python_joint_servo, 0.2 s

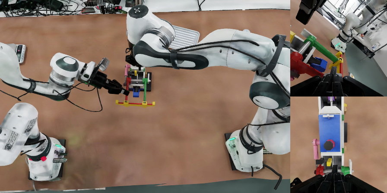R joints 79 13 -21 -97 5 110 62, 311 18 321, 1 1 -100, -8 -100 -1, 0. L joints 72 34 -118 -157 -78 147 91, 199 84 285, -33 -88 -34, -75 3 66, 0. Camera -271 20 1221, 43 -2 -90, -4 -100 0
right.servo_j([1.373, 0.226, -0.369, -1.701, 0.089, 1.922, 1.074])
right.gripper.move(0.000)
left.servo_j([1.249, 0.588, -2.053, -2.733, -1.369, 2.558, 1.597])
left.gripper.move(0.000)

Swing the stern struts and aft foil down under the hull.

left.servo_j([1.249, 0.583, -2.047, -2.733, -1.375, 2.564, 1.599])
